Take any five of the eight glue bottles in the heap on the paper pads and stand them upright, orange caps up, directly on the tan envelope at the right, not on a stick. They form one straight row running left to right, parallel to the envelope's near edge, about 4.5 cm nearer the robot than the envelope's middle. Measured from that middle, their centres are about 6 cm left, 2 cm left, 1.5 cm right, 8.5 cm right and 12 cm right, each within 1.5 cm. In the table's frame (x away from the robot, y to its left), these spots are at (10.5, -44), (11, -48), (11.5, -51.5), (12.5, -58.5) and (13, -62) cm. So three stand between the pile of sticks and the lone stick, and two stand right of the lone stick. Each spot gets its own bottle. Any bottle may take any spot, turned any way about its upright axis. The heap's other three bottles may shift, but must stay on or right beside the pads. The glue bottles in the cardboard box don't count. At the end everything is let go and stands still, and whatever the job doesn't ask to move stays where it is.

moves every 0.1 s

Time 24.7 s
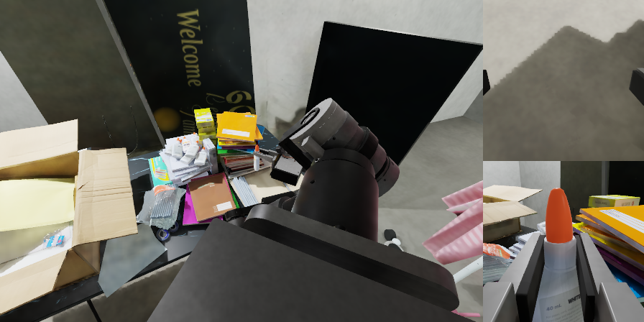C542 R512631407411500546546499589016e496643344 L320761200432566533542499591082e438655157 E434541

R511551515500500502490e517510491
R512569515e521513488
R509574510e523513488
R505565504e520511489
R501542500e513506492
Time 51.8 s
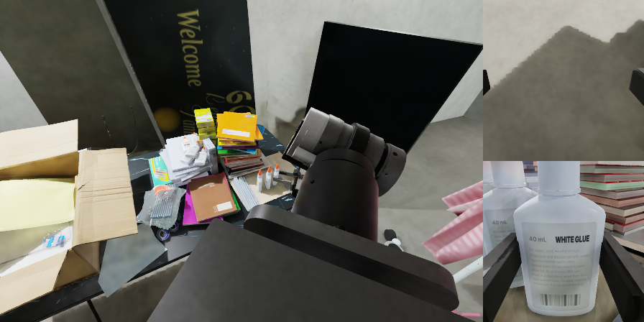C542 R535676422406505535535500594040e534652348 L320761200432566533542499591082e438655157 E434541

hold
hold
R500500500500500500518
R500499500500500500518
R504496498500500500506
R508494497
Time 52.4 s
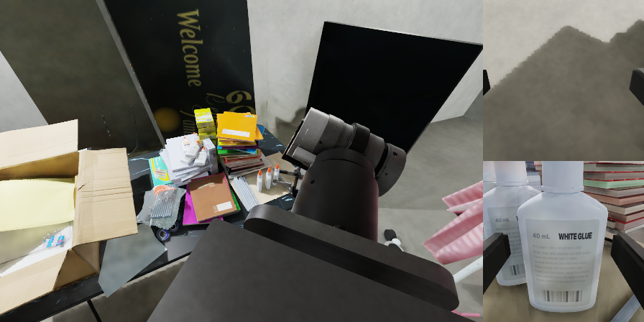C542 R536676421406505535535500594057e534652348 L320761200432566533542499591082e438655157 E434541

R514485496498501499500
R518477494496501499500
R516465494492503498500
R513457496487504496500
R501454501485504495500
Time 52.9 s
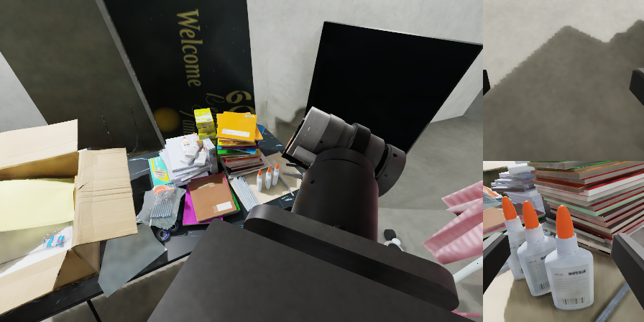C542 R543660418408515537539515591057e532650352 L320761200432566533542499591082e438655157 E434541

R492453504484505495500
R483452507485505496500
R478452510485504496500
R475452511486503496500
R473453512487504496500e485485520
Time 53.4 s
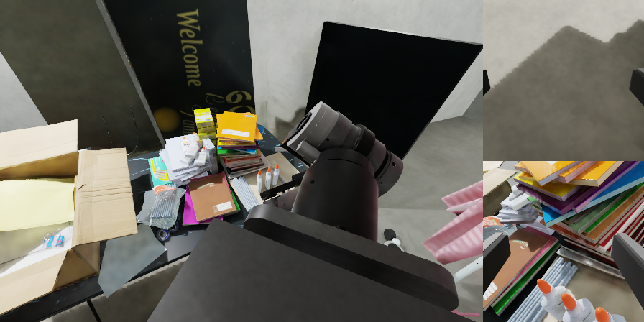C542 R535638421412531537547536581057e522643365 L320761200432566533542499591082e438655157 E434541

R474458511489503496500e490488515
R476463509491502496500
R483473507494502498500
R488481505496501499500
R494490503e504500501
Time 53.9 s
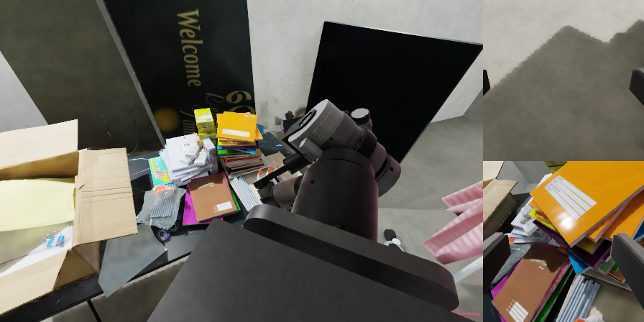C542 R524621426416541535552547572057e517637372 L320761200432566533542499591082e438655157 E434541

R499496501e506504496
hold
hold
hold
R497499501e499499500
R491498503497499501500e497498501
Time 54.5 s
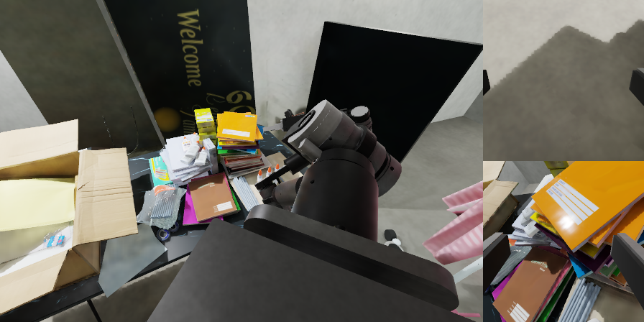C542 R523620426416541534552547571057e518638372 L320761200432566533542499591082e438655157 E434541

R482496506494497501500e495495504
R473494509491495501500e492493506
R464493510488494501500e490492507
R457492510486493500500e488490507
R451492510484493498500e486489508
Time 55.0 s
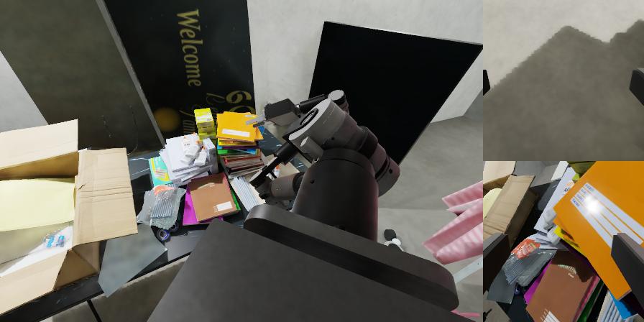C542 R505618431413546516545563563057e514634375 L320761200432566533542499591082e438655157 E434541

R446493509482493496500e486488508
R442494506481494493500e485487509
R440496502481495489500e485486509
R440499499481496485500e485485510
R443503497482498482500e486484510
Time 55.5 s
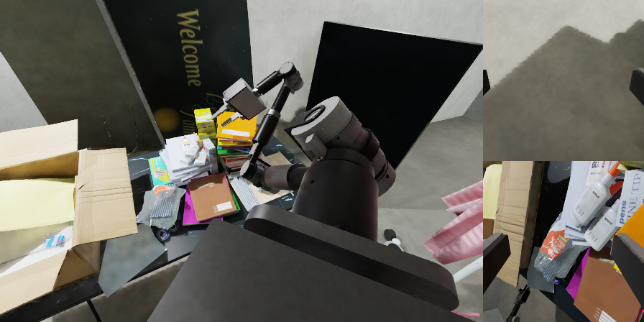C542 R477617433421560491552574543057e507628379 L320761200432566533542499591082e438655157 E434541

R447506496483501479500e487484510
R452511495485504476500e488484510
R459515495488506474500e489485509
R467518496491508474500e491485509
R475520498494510474500e492486509
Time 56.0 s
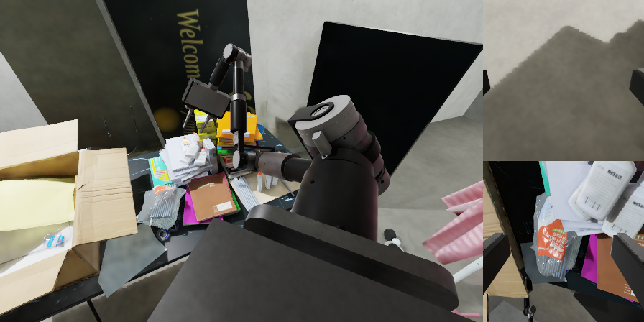C542 R452625431455586477586549515057e500620384 L320761200432566533542499591082e438655157 E434541

R482521500496512474500e493487509
R489520503499513475500e494487509
R495519506501513477500e496488508
R500517507502512480500e497489507
R503515507503511482500e497491506
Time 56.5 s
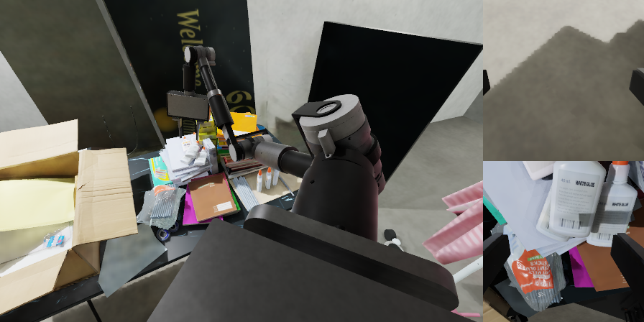C542 R448636433490598482599509491057e498614388 L320761200432566533542499591082e438655157 E434541

R504511507503509486500e498492505
R504507506503507490500e499494504
R503503504502504494500e499496502
R501501502e500498501
hold
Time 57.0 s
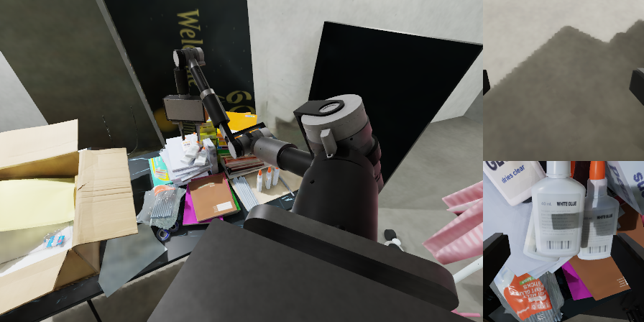C542 R450639435502599486598496483057e497612389 L320761200432566533542499591082e438655157 E434541

hold
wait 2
R500505499501500499495
R499511499502501498495
R499513498503501498500
R500513498
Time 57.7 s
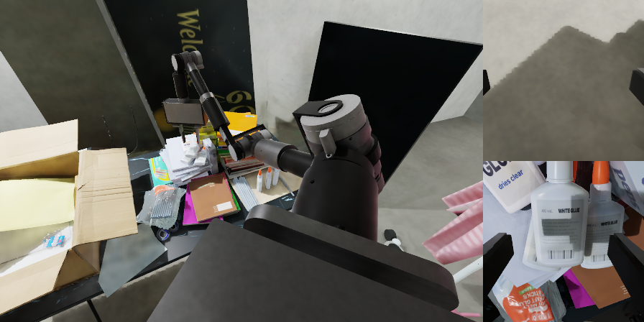C542 R450643436503599489598495481053e498614388 L320761200432566533542499591082e438655157 E434541

R500513498502500499500
R500513498
R500514498
R501514499500500499500
R501512499
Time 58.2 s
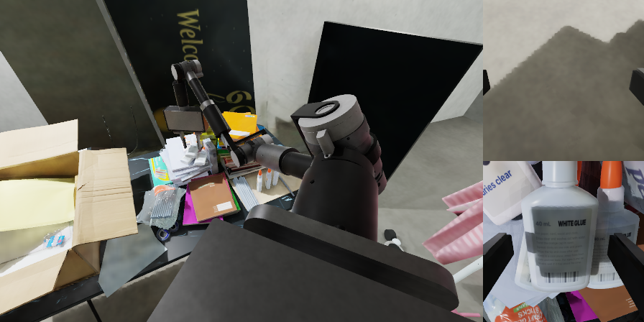C542 R450650435505600491598494481053e500618386 L320761200432566533542499591082e438655157 E434541

R501510499
R501507499
R501505499
R500503499500500500477
R500501499500500500477
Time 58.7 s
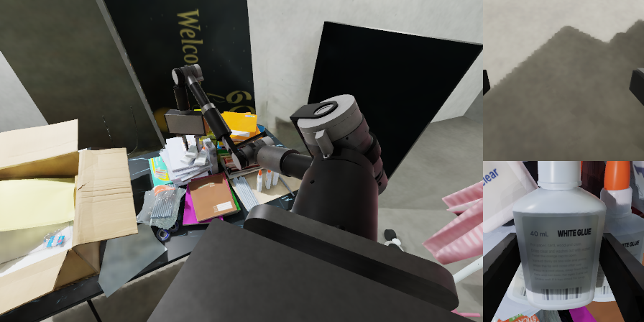C542 R450653435505599491598493481041e500620385 L320761200432566533542499591082e438655157 E434541

R500500500500500500490
R500500500500500500491
R500500500500500500491
R500491499
R500483498501499501490
R502473497505494504490
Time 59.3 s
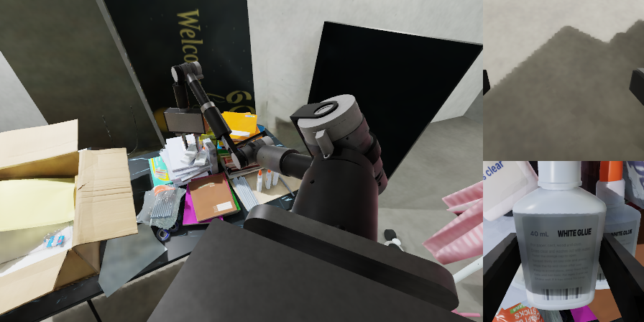C542 R450648434504600493598495483040e501620385 L320761200432566533542499591082e438655157 E434541

R505466495507490506490
R508469495508489508490
R509473495509488509490
R514474497510487509490
R518474499510487509490
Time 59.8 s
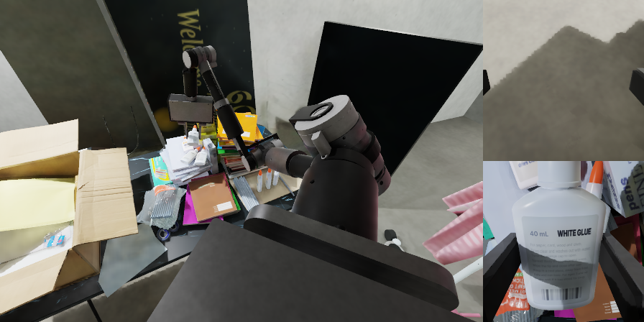C542 R454632431488599508599512507040e509623386 L320761200432566533542499591082e438655157 E434541

R523473502509488509490
R527472504509487509490
R531471507510487509490
R533471507510488509490
R534470508509488508490
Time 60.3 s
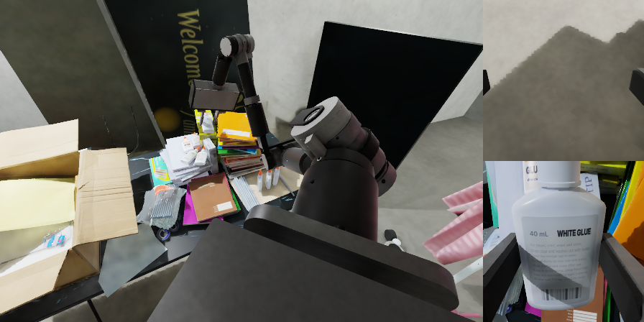C542 R469617433468593520591524534040e525625389 L320761200432566533542499591082e438655157 E434541

R535470509509488508490
R531475509508490507490
R526480507506492506490
R516488504504496504490
R507495502
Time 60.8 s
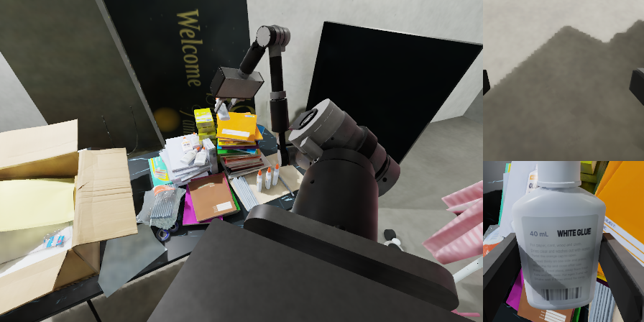C542 R482607436456586524582528549040e536624391 L320761200432566533542499591082e438655157 E434541

R502498500
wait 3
R501499501e500499500
R502499502500498501490e499500500
R504498504500497502490e499500499
R507497507500497503490e498501499
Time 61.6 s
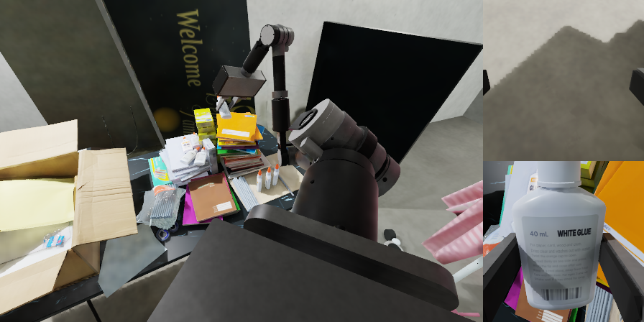C542 R483605437453585524580530552040e536624391 L320761200432566533542499591082e438655157 E434541

R510497509501496503490e498501498
R512498510501495504490e497502497
R514498511501494505490e497503497
R517499512502494506490e497503496
R520500512502493507490e497504495
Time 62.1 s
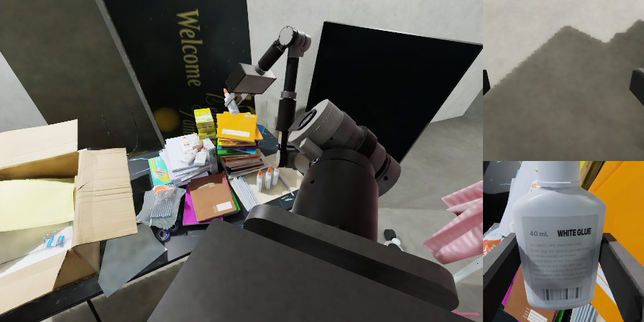C542 R490605443445581522572533561040e535625390 L320761200432566533542499591082e438655157 E434541

R522503512502493508490e496504495
R524505513504493508490e496504495
R527508513504493509490e497505494
R529511511504493510490e498505495
R530513510506494510490e498505494
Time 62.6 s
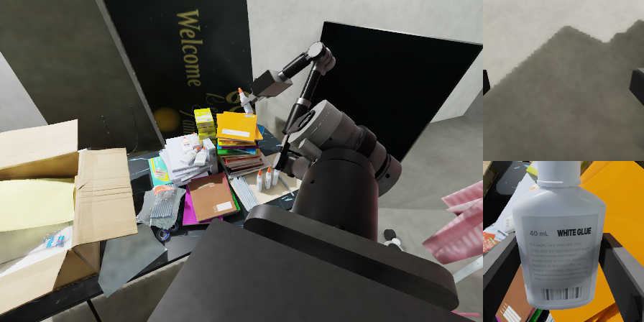C542 R505609450429568519555537574040e533627387 L320761200432566533542499591082e438655157 E434541

R531517509507494510490e498505494
R531520506507494510490e498505494
R531522504507495510490e499505494
R532525502508496511490e500506493
R532528500509497511490e500507493
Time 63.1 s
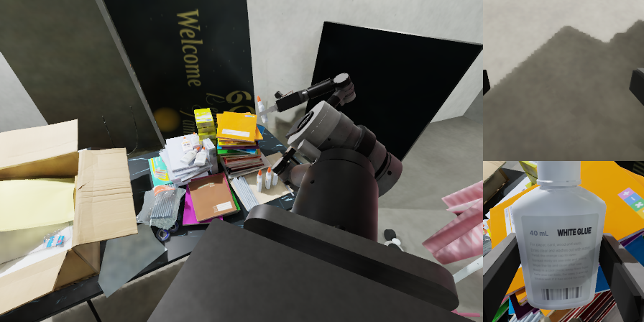C542 R522620452416551521541533585040e533630384 L320761200432566533542499591082e438655157 E434541

R530530497510498510490e500507493
R529530495510499509490e501507492
R527531493510500509490e501507493
R526531491510501509490e501506493
R523531489510501508490e502507492
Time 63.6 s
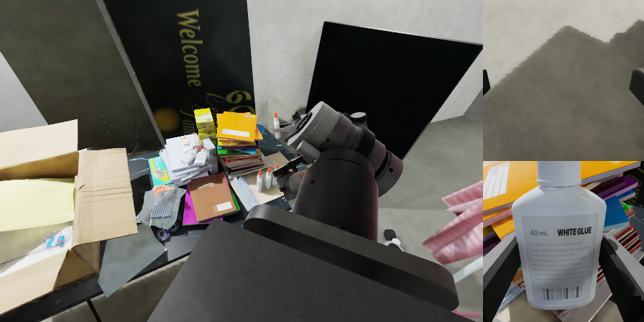C542 R537636449410532528536520591040e533634380 L320761200432566533542499591082e438655157 E434541

R521530487510502507490e502507492
R519529486510503506490e501506492
R517527486509503506490e502506493
R515525487508504505490e502505494
R513522487508504504490e502505494
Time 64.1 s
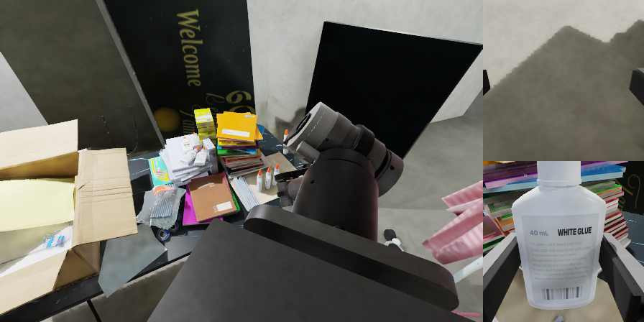C542 R546650442409519537539508592040e534637377 L320761200432566533542499591082e438655157 E434541

R511519488507503503490e502504494
R509516490505503503490e502504495
R506513491504503502490e501503496
R504509493503502501490e500502497
R502505496e501501499
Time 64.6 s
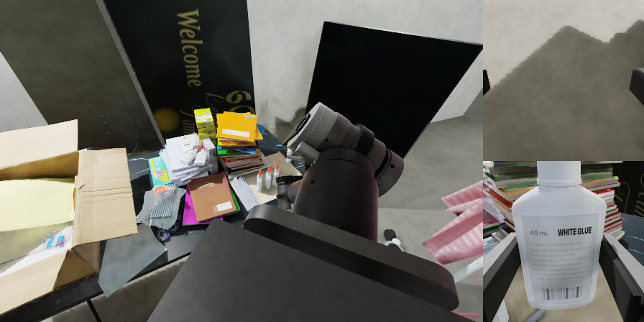C542 R550658437410512543543500590040e535639374 L320761200432566533542499591082e438655157 E434541

R501502499e501500500
hold
hold
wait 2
R500519493501500501490e504507490
R500556478501500502490e512518472
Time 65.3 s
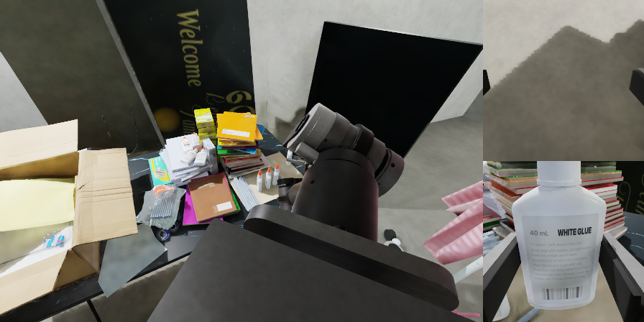C542 R550665434410510543543499590040e536641372 L320761200432566533542499591082e438655157 E434541

R501563471500500503490e515520468
R501532482e509510482
R500507495
hold
hold
hold
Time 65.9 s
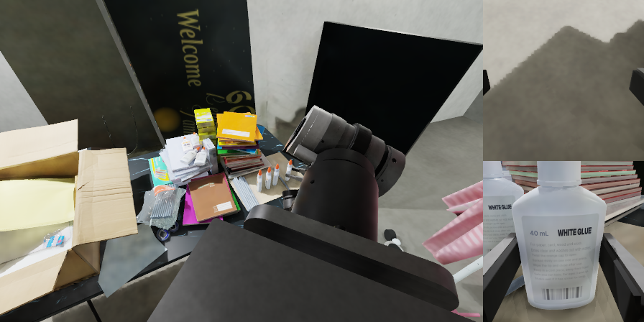C542 R550677429410507543543500590040e539645365 L320761200432566533542499591082e438655157 E434541

R500499500500500500517
R500498500500500500517
R504496498500500500506
R508494497
R514485494498501498500
